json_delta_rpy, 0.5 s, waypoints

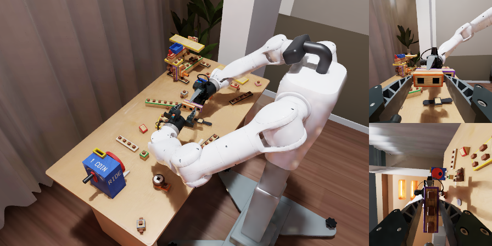R 452 -24 165, 10 99 -3, 6 -4 -100, 31. L 448 9 166, 12 -99 2, -99 -13 -5, 63. Camera -79 816 1036, 39 -58 -71, -83 -56 0

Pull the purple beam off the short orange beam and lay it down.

{"right": {"position": {"x": 6.4, "y": -23.0, "z": 0.4}, "rotation": {"roll": 0.0, "pitch": -0.2, "yaw": -0.8}, "grip": 0.00}, "left": {"position": {"x": 2.2, "y": 3.8, "z": -0.9}, "rotation": {"roll": 0.5, "pitch": 0.0, "yaw": 0.7}, "grip": 0.27}}
